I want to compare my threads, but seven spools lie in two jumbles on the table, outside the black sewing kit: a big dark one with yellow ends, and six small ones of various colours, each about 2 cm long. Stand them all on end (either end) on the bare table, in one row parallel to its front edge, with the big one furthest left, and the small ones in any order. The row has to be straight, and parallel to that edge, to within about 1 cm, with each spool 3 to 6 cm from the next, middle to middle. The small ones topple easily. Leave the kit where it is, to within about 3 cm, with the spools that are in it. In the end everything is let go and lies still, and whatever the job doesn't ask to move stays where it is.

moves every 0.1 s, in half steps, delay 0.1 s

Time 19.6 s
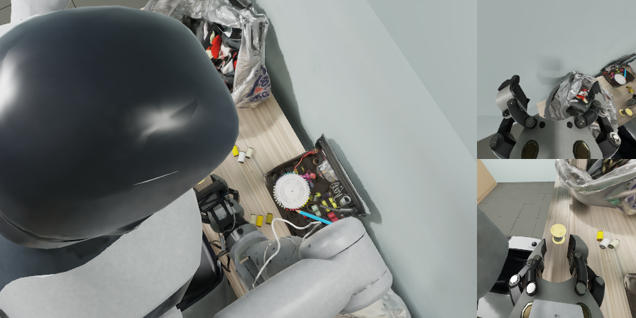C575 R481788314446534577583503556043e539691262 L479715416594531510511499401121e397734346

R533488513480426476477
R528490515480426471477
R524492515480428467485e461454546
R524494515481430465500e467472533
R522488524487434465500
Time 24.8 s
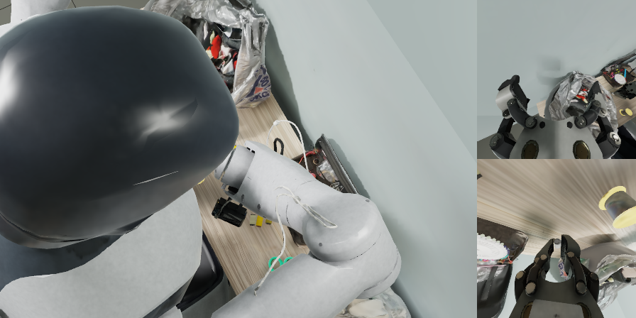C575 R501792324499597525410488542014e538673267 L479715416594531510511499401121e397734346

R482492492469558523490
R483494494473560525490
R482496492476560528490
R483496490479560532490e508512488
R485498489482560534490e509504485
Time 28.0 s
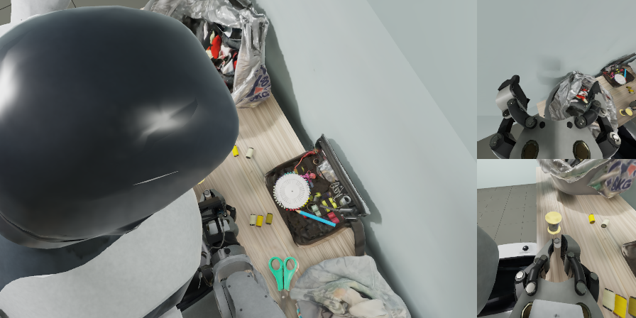C575 R483792309468533589594499534013e533718202 L479715416594531510511499401121e397734346

R498506499498498499514
R499506497498498499514
R501506498498500499512
R503506499
R503506499
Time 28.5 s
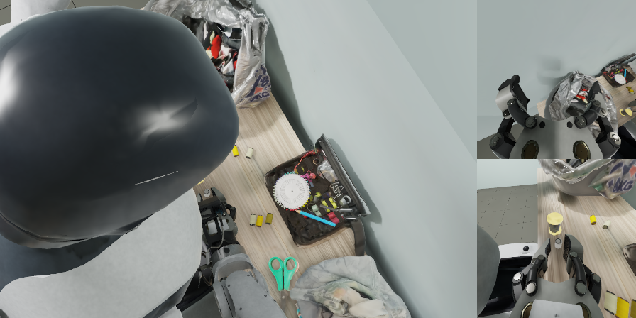C575 R483792309468533589594499534026e533718202 L479715416594531510511499401121e397734346

R501506498
R502506496
R505494489
R510480483
R524466472488502501500
R532452469479506501500
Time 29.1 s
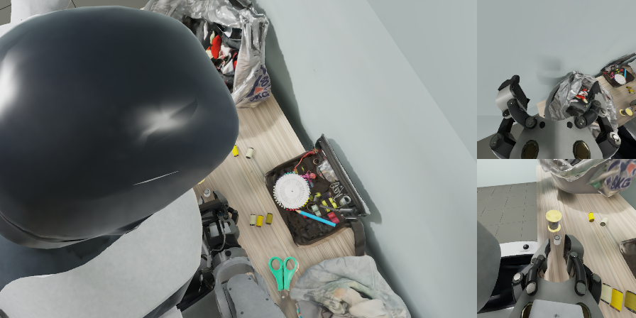C575 R484791307469536588594500534026e534715200 L479715416594531510511499401121e397734346

R535458477471514506500
R526468486466518511500
R522472495468520516494
R521472499471520520494e499484479
R520476500471522524495e495492482
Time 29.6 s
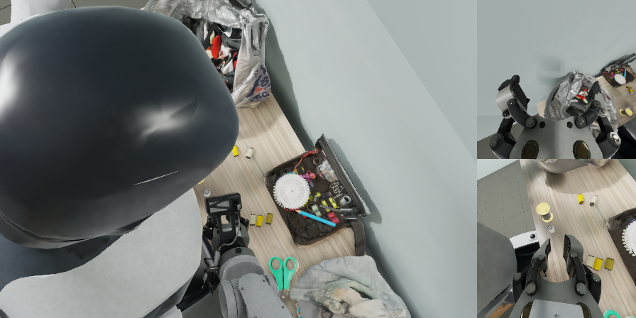C575 R491786300475559577597518518024e536706192 L479715416594531510511499401121e397734346

R518476504473526529500
R515480505478528534500
R516482508481532535500
R517486510483536536500
R513484510484540539500
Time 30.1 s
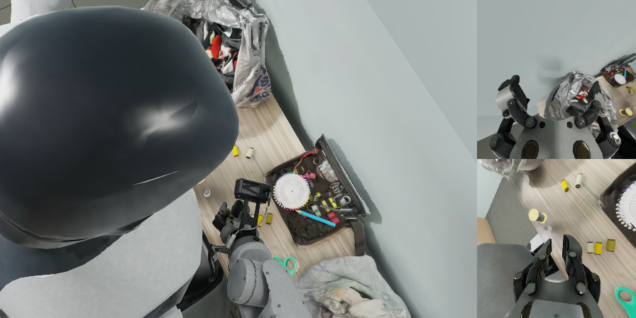C575 R495784300475569568589543489021e536705190 L479715416594531510511499401121e397734346

R514488513487544538500
R515488516489548537500
R511490518489552537500e471532487
R510490520489556537500e466538488
R504490524489560537500
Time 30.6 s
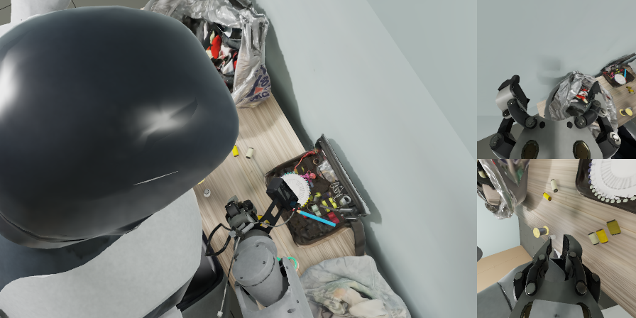C575 R500783302480571568552566446021e531710188 L479715416594531510511499401121e397734346

R501490527490560535500
R498490532490558535500
R497490534488558534500
R498490539487558533500
R494490541486556535500
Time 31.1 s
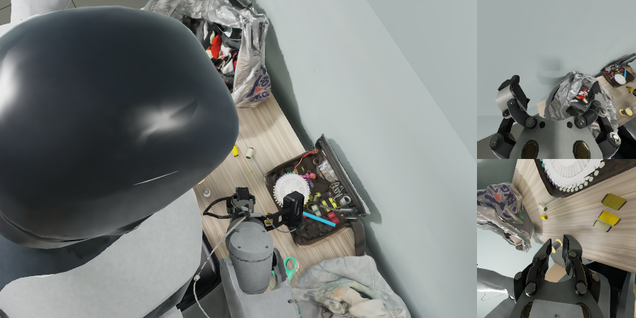C575 R502783307494576565493564424021e521722191 L479715416594531510511499401121e397734346

R495492544485554537500
R495492544487552538500
R497492545486550535500
R497496545484548534500e465540574
R495494548485546533500e480528581
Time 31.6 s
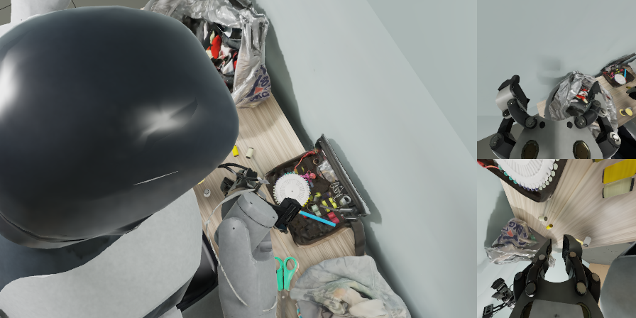C575 R500784315496585553440540430021e506738204 L479715416594531510511499401121e397734346

R502496547483544527500
R500494548483546527500
R497496549483546527500
R494500546487542527500
R495502544491538524500e496500556
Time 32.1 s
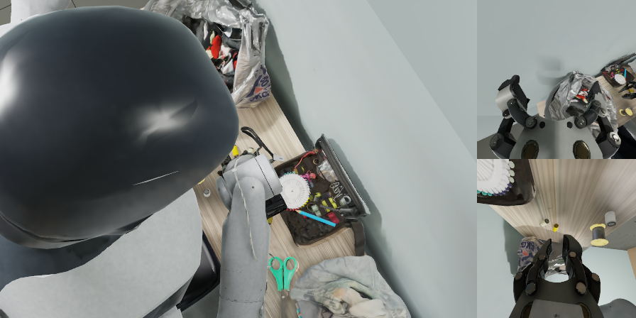C575 R500785325492591540410511457021e500743223 L479715416594531510511499401121e397734346

R497506530495528515500e512496532
R503506521498516504500
R502504510499506502500
R502498505
R504496502
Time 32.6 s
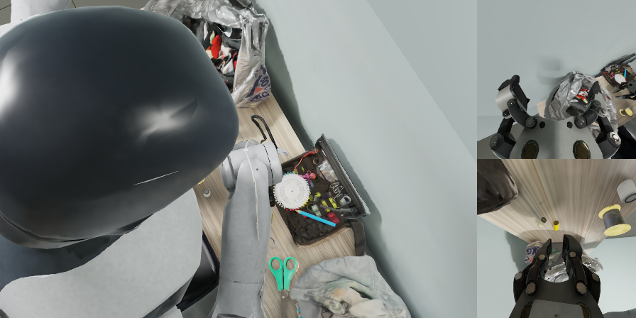C575 R498787331489592539404500473021e499743230 L479715416594531510511499401121e397734346

R505494503
R504494502
R504496502
hold
hold
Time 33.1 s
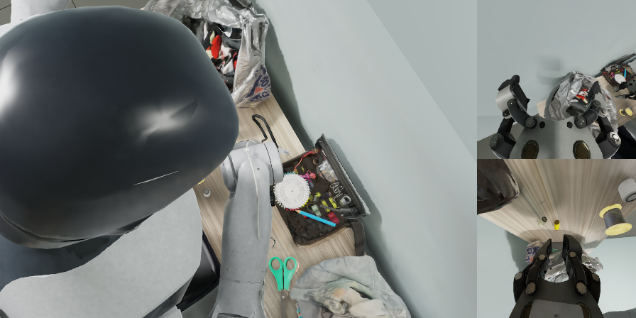C575 R499786331490592539404500473021e499743230 L479715416594531510511499401121e397734346

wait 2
R500510500
R501524498501502498500
R502544496
R497558492e511498490
R498548490e515496492
R502534490
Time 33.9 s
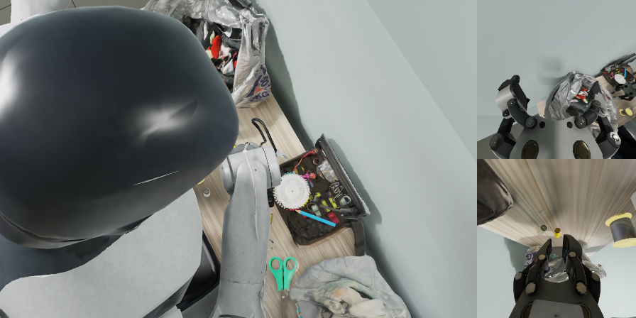C575 R499793332490591540403501474021e499743229 L479715416594531510511499401121e397734346

R503522495
R502518496
R502512496498500499488
R500508496498500499488
R499504497498500499492
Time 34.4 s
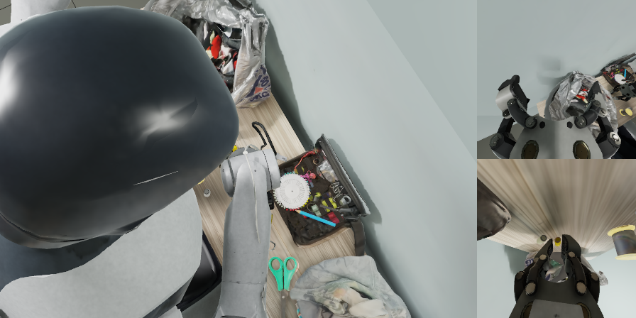C575 R499797331491591539403501474014e500743228 L479715416594531510511499401121e397734346

R499504497
R499504497
R501504498
R501504498
R501504498
R501504498
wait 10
R499488493
R498472490
R495466487503480493500
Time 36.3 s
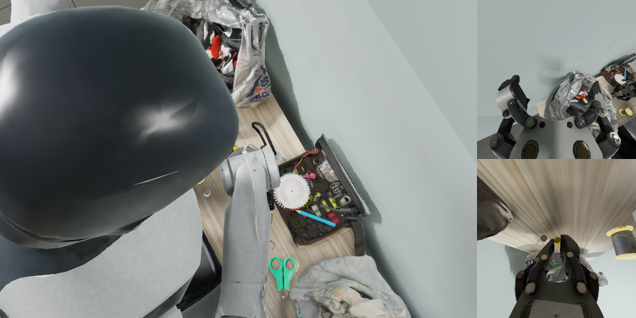C575 R499796330491592538403501474011e501743228 L479715416594531510511499401121e397734346

R497470483509460485500
R499482478509450476500
R501488478509450471500e551480471
R500492480510448469500e550478473
R500492480509448467500
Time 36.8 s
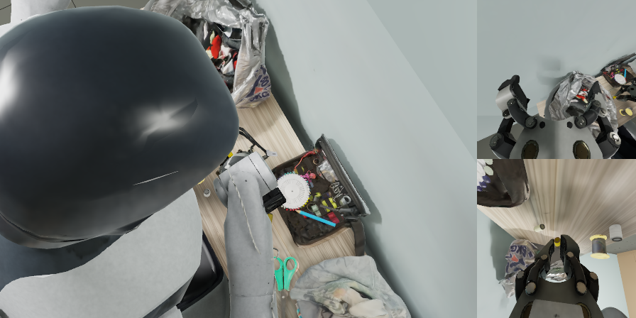C575 R498791326493591541421520442011e509740222 L479715416594531510511499401121e397734346

R499494479508448464500
R496494480510444465500
R497496479510442465500
R499496478510442465500
R495496478508438468500e579440491
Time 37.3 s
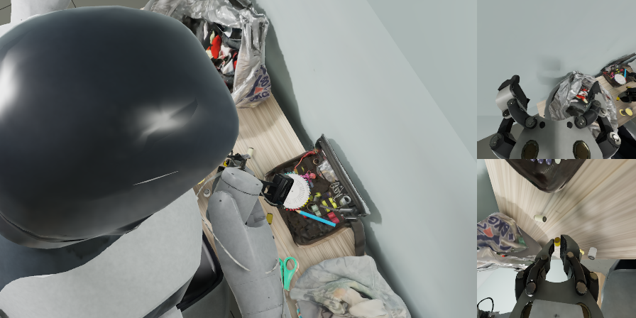C575 R497791322499588548468545417011e520733217 L479715416594531510511499401121e397734346

R498498477508436468500e586428500
R506496478507434466500
R502496477506436468500
R499494478506436468500
R498496477507436466500
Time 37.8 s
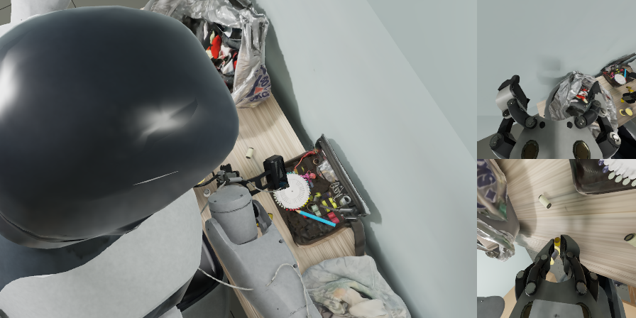C575 R496791317494585552530551420011e536718217 L479715416594531510511499401121e397734346

R497494479512438466500
R494494480512438468500e545422532
R492494479512440468500e536426532
R494492480516440466500
R490494480519442469500
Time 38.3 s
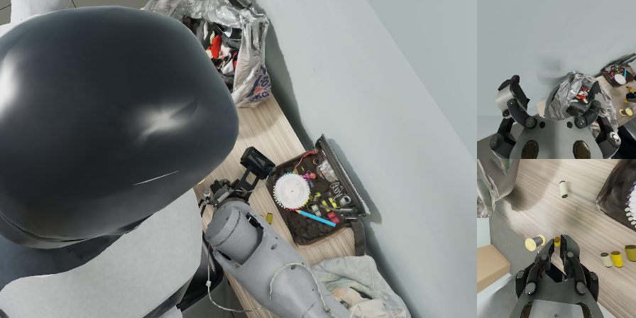C575 R495790312489581558580542456011e547701223 L479715416594531510511499401121e397734346

R488494479520446472500
R490494478523450473500
R488494479529450476500e506474496
R489496477530454479500e503486488
R494498475533460482500
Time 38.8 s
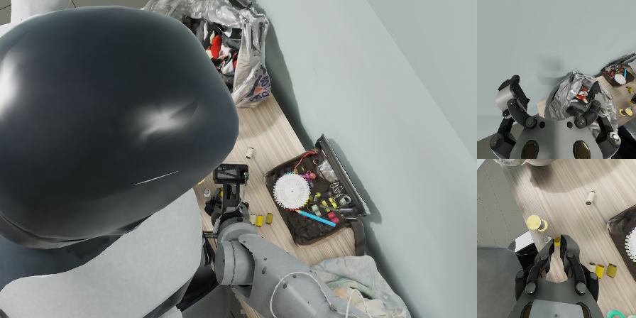C575 R492788308478570568597523508011e550692226 L479715416594531510511499401121e397734346

R494500475538468485500
R493502472543478487500
R487510467540500490500
R486518465536518493500
R480528471518514499500
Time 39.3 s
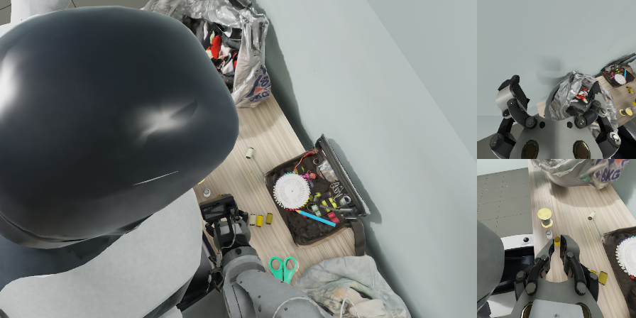C575 R490786304474544586596500529011e549697222 L479715416594531510511499401121e397734346

R486538478503508503500
R495518496e489522486
R497506501
hold
hold
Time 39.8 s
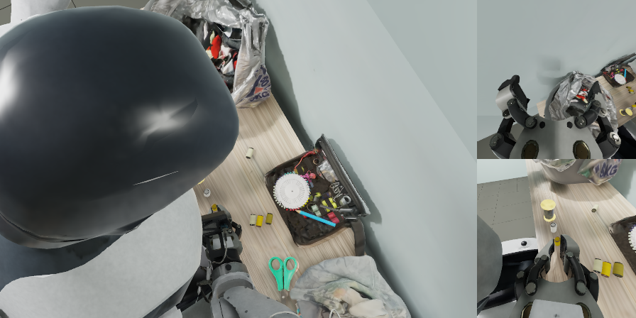C575 R488792300478540589597499524011e545706217 L479715416594531510511499401121e397734346

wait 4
R497504497
R496510494
R500510496
R501506498
R501504498499498497517
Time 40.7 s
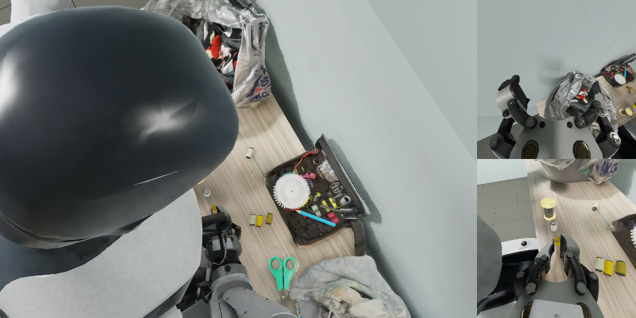C575 R488792300478539589597500524011e544707217 L479715416594531510511499401121e397734346

R501504498499500497517
R503504499498500499512
R501504498
R503504499
R503504499
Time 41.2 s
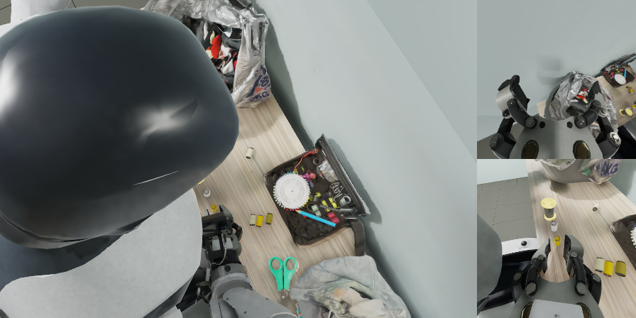C575 R488792300478539589597500524026e544706217 L479715416594531510511499401121e397734346

R503504499
R505492494
R512478488
R524454496491484496500
R534440507484468492500
R543438522482454483500
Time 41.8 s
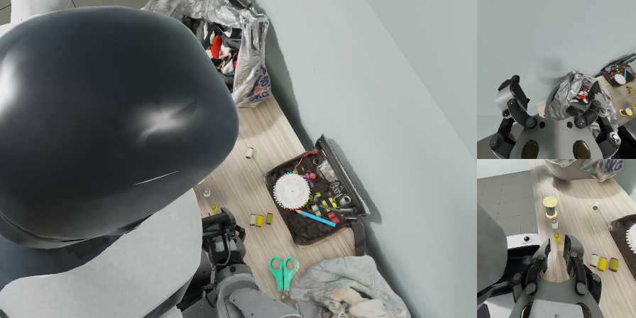C575 R490789298472546584595501531026e547698218 L479715416594531510511499401121e397734346

R536450523479444479500e525376545
R530458525479440475494e511388556
R532460530482442472494
R529468533486442469495
R526474534487440467500
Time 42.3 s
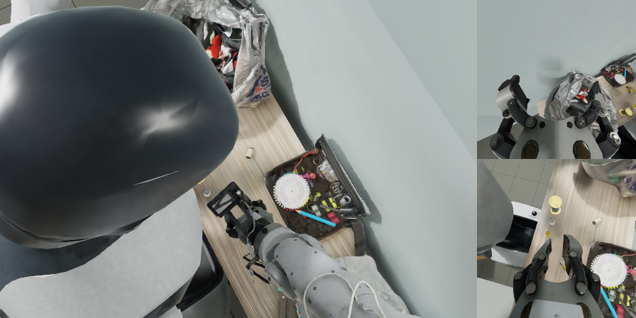C575 R496780300449566555573499568022e552672229 L479715416594531510511499401121e397734346

R522480532490438465500
R521482536493438464500e471454577
R517486534497438463500e470468570
R514488537501438465500
R511494534501438465500
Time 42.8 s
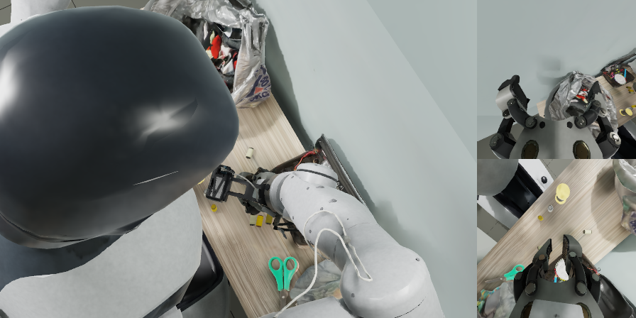C575 R502776307453586520526492596020e546658249 L479715416594531510511499401121e397734346

R509496537505438465500
R506500536510436465500e464490554
R504504535511436467500e468496545
R501506536514438469500
R499510535514438469500
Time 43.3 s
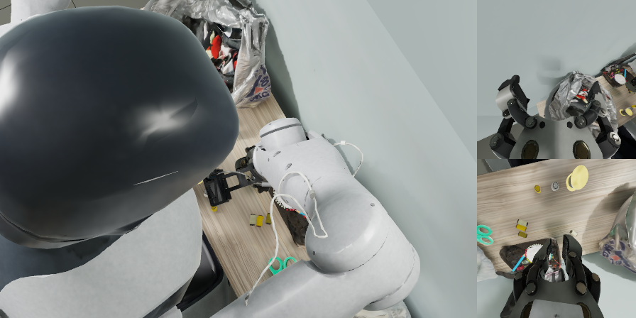C575 R506777316479598505463487592020e536654264 L479715416594531510511499401121e397734346

R498512532514436469500
R496514531516436470500e484514526
R498518528519438469500e495522515
R489522528520442472500
R489524524519450473500
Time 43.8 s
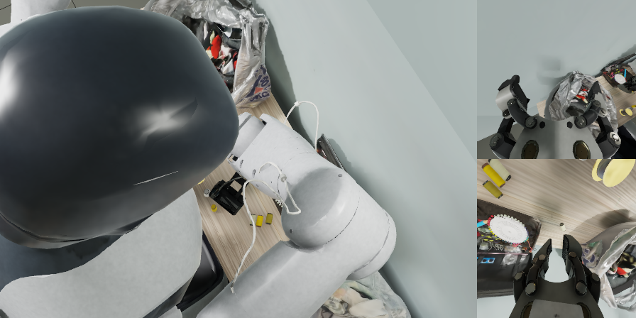C575 R508780325503599517418493556020e530655272 L479715416594531510511499401121e397734346

R492524518518456475500e499532511
R493524510514472484500e520544496
R489524506509488495500
R492516503
R498506499e506512496
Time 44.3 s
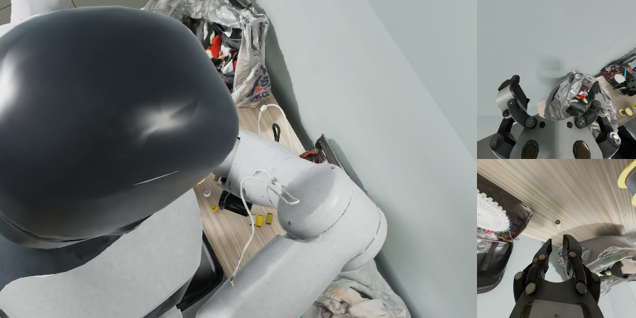C575 R507785330512594531405501532020e530661275 L479715416594531510511499401121e397734346

Re507508494
hold
R496500498
hold
hold
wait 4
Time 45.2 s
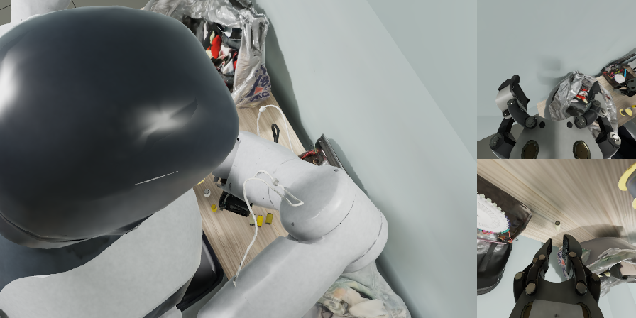C575 R506786330512594532405501532020e531663274 L479715416594531510511499401121e397734346

R498514499
R498526499
R500542500e513552495
R499552502e515566492
R497546497
R499532497
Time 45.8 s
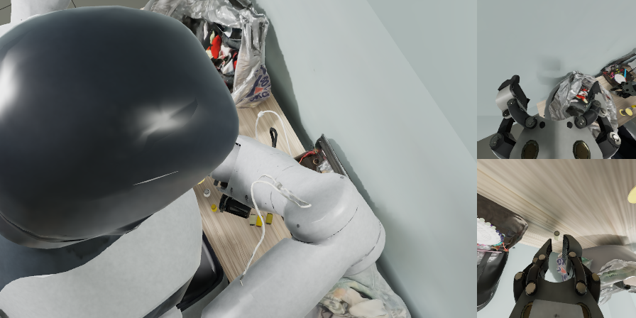C575 R506793330512594532405502531020e532670274 L479715416594531510511499401121e397734346

R503518499
R501512503e510524489
R501508503500500500488e510520489
R502504501501504503488
R502500501500502500493
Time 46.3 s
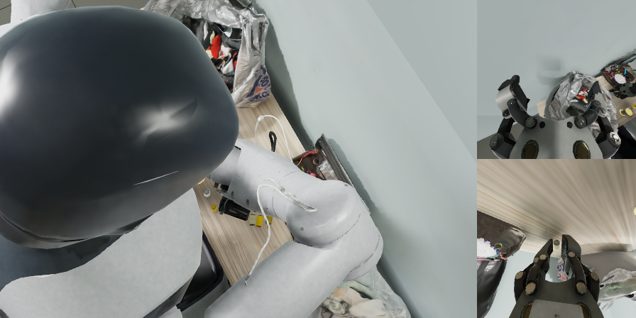C575 R506798329512594531405501531016e533676273 L479715416594531510511499401121e397734346

hold
hold
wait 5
R501486498
R498472495
R498466481490518507500
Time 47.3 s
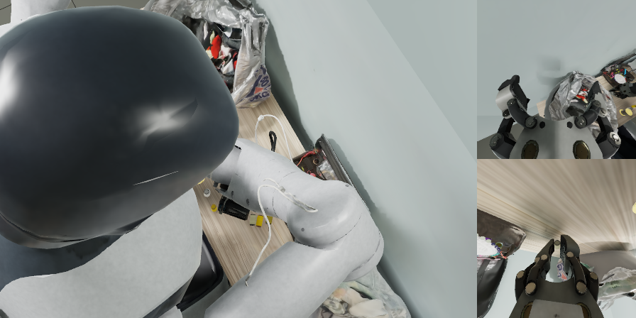C575 R506796329512594531405501532011e534676272 L479715416594531510511499401121e397734346

R496468470481538513500
R494476471478550519500
R493486472478556523500
R493494472478558527500
R494496471482558529500e518508475
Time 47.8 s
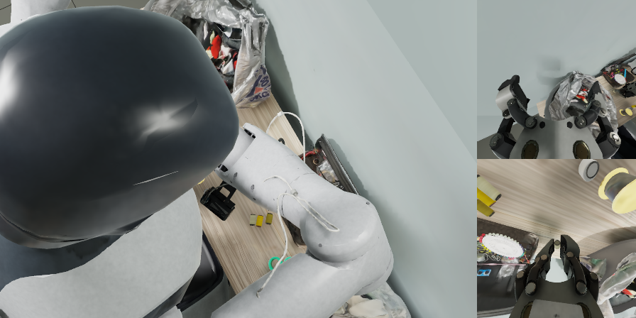C575 R504791322505599510424497565011e538676267 L479715416594531510511499401121e397734346

R494498471486560531500e520504472
R502498472487560529500
R502498472490560531500
R496500470491562533500
R493500468495562535500e529508437
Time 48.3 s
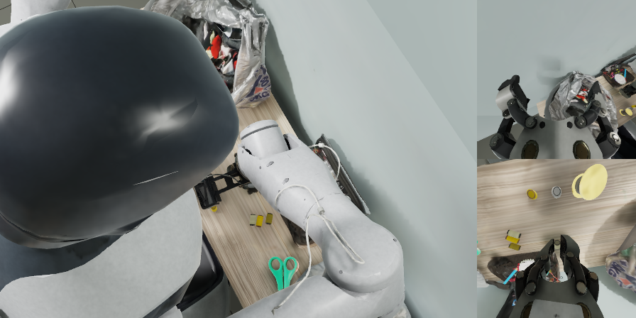C575 R501790315479598501470492595011e544680257 L479715416594531510511499401121e397734346

R493500468497560534500e528506431
R500500462498558532500
R497502463502560534500
R491502463506560534500
R491500463506560534500
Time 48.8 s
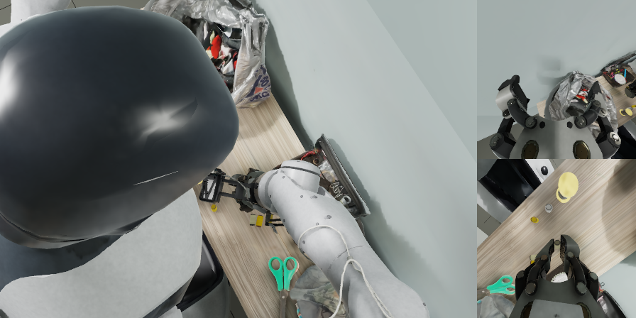C575 R499789309455587521525490596011e550685237 L479715416594531510511499401121e397734346

R489500462508560535500
R489502462513560533500e483550371
R485502460516558532500e470552369
R486500463519558531500
R488500464520556527500
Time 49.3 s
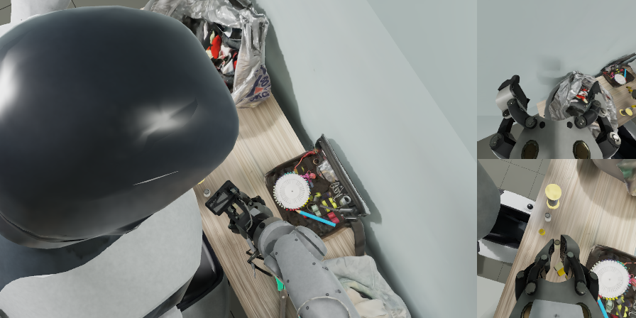C575 R497788302453568556572493569011e547695209 L479715416594531510511499401121e397734346

R485504462521554525500
R481506460525554523500
R481508460526554521500e441548433
R477512459524546515500e443548452
R483518461521540512500
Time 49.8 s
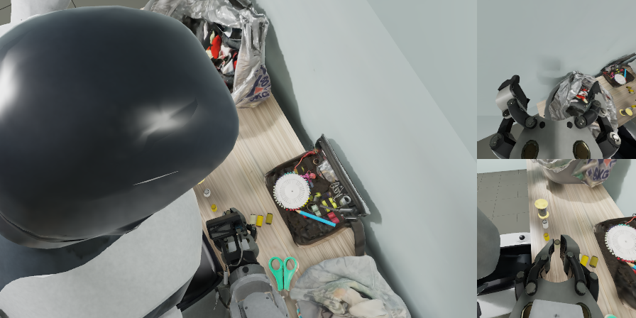C575 R495787296478542588597497526011e536705190 L479715416594531510511499401121e397734346

R483524470512522508500
R485530480503508503500
R494516493
R497506497
hold
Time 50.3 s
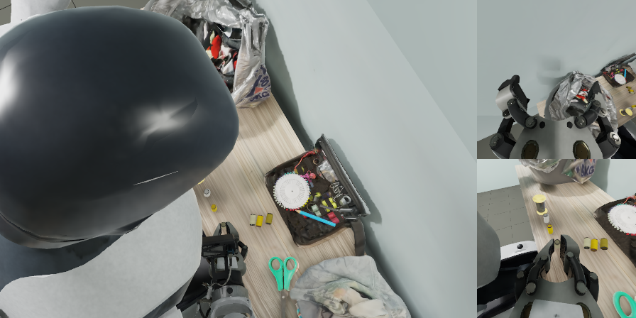C575 R493791291489534593599499512011e530712188 L479715416594531510511499401121e397734346

hold
R497504501
R499510502
R499510502
R500506500
R498504499500500500517
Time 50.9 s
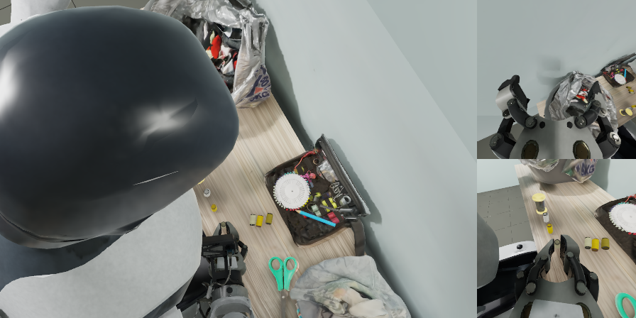C575 R493792292489534594599499511011e530712188 L479715416594531510511499401121e397734346

R498504499500500500517
R501504498500500500512
R503504497
R502504496
R501504498
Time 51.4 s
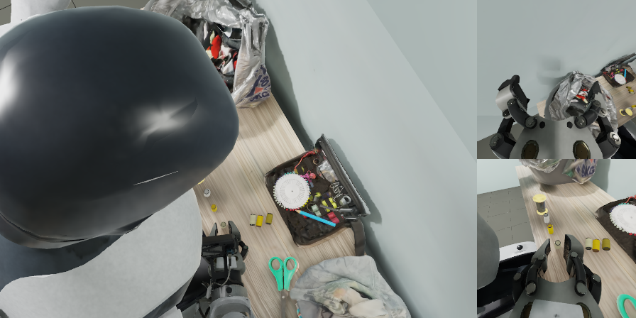C575 R493792292489533594599499512026e530712188 L479715416594531510511499401121e397734346

R501504498
R504496486
R505488476
R505480476476498500500
R502474486455494501500
R507464503446494503500
R511466514443496504500
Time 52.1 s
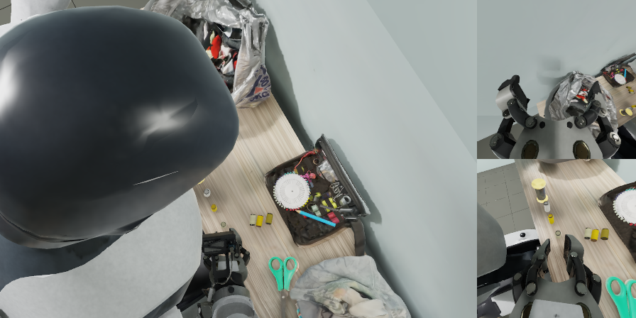C575 R493792286487556582599503513027e532705185 L479715416594531510511499401121e397734346

R514464526443498504494e531488534
R515466534443500504494e538508566
R516464541444506503495
R518468542443506500500
R522472543443506495500
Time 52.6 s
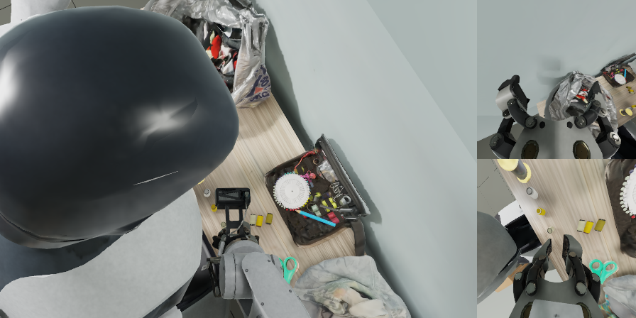C575 R498789287485592536599515503021e540702199 L479715416594531510511499401121e397734346

R530476545442508493500
R531478543441506490500
R534482540441504488500
R530488536448502489500
R527496532453500492500
